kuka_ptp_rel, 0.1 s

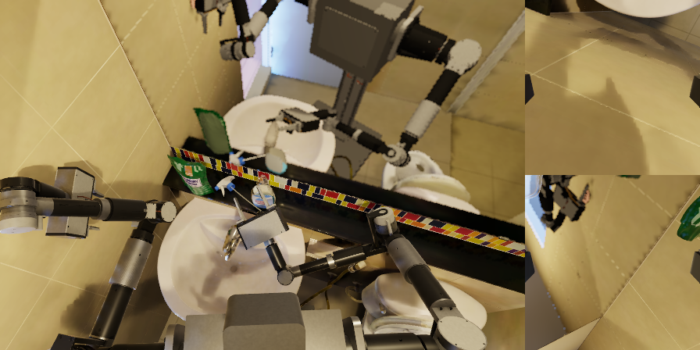R joints -39 89 -19 -90 120 -82 85, 481 41 199, 87 39 30, -27 88 -38, 82. L joints 2 103 65 115 104 -150 12, 363 436 380, 23 2 -97, -97 3 -23, 82. Camera 29 -2 1153, 49 -1 -87, -4 -100 -1

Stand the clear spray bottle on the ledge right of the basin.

R: PTP_REL {A1 -2.91, A2 0.79, A3 1.45, A4 0.96, A5 -0.83, A6 -3.07, A7 2.48}
R: GRIP(81.9)
